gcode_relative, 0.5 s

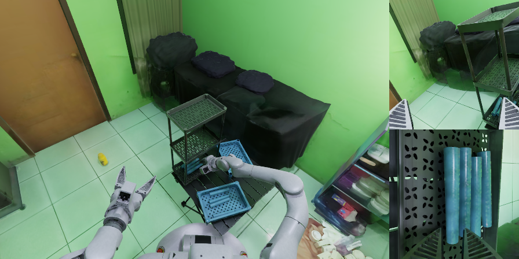R 656 24 38, 47 39 -79, 61 51 61, 26. L 290 291 486, 94 -1 -34, -11 -96 -27, 119. Camera -125 59 1187, 70 2 -72, 5 -100 2

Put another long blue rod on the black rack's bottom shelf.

T1 G91 G1 X-1.8 Y-1.6 Z13.1 A0.0 B0.0 C0.0 S27.7
